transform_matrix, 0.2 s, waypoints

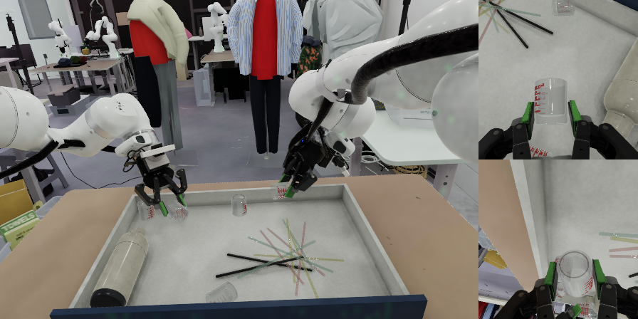R 646 -139 90, 2 48 -87, -97 -21 -14, 42. L 577 159 88, -58 -43 -69, -60 80 -1, 41. Camera -97 -48 556, 89 4 -45, 1 -100 -7
right matrix: 0.254 -0.967 0.024 0.646 -0.849 -0.211 0.485 -0.139 -0.464 -0.143 -0.874 0.090; gripper: 0.042
left matrix: -0.559 -0.597 -0.575 0.577 -0.411 0.802 -0.433 0.159 0.720 -0.006 -0.694 0.088; gripper: 0.041

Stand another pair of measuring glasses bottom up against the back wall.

right matrix: 0.347 -0.938 -0.016 0.646 -0.847 -0.321 0.423 -0.136 -0.402 -0.133 -0.906 0.092; gripper: 0.002
left matrix: -0.652 -0.554 -0.518 0.583 -0.431 0.832 -0.348 0.152 0.624 -0.003 -0.782 0.090; gripper: 0.001
